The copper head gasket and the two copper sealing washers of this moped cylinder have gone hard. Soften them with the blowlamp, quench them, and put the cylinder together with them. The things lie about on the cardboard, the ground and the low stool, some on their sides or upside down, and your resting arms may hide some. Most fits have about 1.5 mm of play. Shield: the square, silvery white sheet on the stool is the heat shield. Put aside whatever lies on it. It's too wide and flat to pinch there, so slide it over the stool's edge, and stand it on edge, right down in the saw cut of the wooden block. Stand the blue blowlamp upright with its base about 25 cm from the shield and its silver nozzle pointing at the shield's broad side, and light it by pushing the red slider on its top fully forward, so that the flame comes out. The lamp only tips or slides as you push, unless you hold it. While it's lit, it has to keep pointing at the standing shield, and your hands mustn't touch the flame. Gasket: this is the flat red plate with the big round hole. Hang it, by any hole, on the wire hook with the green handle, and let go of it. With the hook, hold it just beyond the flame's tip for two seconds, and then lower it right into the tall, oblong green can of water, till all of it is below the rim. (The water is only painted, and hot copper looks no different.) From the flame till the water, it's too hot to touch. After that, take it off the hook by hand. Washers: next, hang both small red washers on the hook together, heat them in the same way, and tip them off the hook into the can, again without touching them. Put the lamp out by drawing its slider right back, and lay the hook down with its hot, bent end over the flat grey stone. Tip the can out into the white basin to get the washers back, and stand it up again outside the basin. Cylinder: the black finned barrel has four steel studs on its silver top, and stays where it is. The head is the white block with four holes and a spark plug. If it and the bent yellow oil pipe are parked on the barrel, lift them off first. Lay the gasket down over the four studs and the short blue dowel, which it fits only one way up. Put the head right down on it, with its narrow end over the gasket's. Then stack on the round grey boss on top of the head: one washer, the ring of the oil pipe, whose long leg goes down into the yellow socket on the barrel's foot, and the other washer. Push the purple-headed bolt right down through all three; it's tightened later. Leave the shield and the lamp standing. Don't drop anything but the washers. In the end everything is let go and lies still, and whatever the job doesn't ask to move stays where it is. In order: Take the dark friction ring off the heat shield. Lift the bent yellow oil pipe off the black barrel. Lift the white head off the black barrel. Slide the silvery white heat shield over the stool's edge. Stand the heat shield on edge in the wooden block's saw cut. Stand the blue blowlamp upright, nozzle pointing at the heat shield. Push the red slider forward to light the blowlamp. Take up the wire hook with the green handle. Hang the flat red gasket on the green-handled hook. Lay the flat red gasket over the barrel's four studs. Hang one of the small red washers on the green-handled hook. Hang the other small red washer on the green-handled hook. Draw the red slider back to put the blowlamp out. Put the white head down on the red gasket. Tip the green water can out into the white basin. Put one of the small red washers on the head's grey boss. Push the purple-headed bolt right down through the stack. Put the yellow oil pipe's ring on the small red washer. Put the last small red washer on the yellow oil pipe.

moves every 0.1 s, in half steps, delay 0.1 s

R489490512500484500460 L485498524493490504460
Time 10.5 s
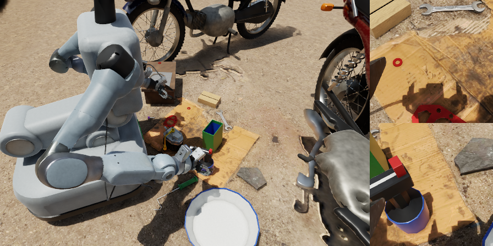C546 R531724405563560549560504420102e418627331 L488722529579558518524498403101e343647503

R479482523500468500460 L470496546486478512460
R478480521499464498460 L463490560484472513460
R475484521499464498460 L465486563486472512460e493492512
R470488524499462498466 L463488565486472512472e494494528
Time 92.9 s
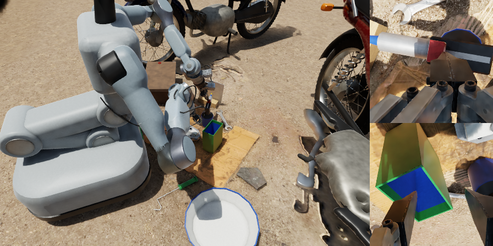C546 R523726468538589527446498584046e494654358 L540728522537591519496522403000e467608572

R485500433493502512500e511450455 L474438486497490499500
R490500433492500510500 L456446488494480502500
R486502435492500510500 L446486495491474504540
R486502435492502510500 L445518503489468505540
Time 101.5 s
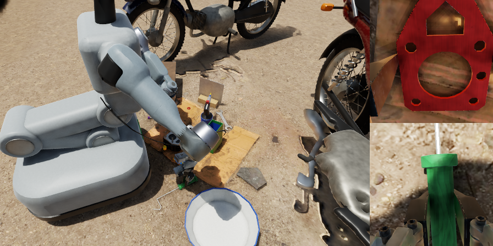C546 R502780404487597480451511586022e513636360 L479779528497600507594505466081e426647573

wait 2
R500480500
R500460500
R505440508502504496490
R510430520506508494490
R513440523507506493490
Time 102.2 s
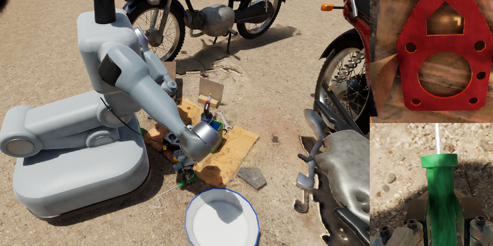C546 R503769404488597481454512588022e512632356 L479779528497600507594505466081e426647573

R517444530510510489490
R520442537510516486490
R521444539510516486490
R523444542512516482490
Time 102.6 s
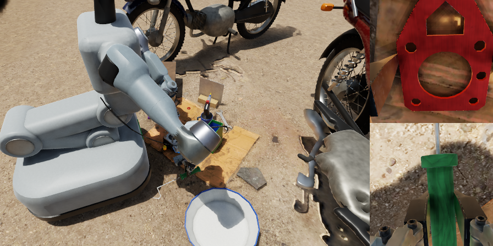C546 R506758410495599487463510592022e511626350 L479779528497600507594505466081e426647573

R526442543512518482490
R521450539512514485490
R525450541512514485490
R526448543512516485490
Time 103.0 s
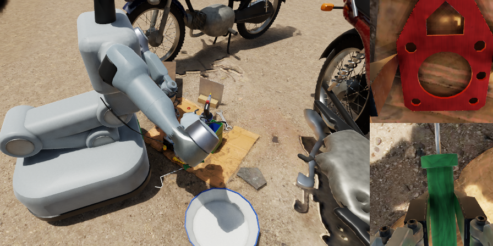C546 R511749417506600495475506597022e509623347 L479779528497600507594505466081e426647573

R528448546515516486490
R528448546513516487490
R531448547513516487490
R532446553515516486490e491502494
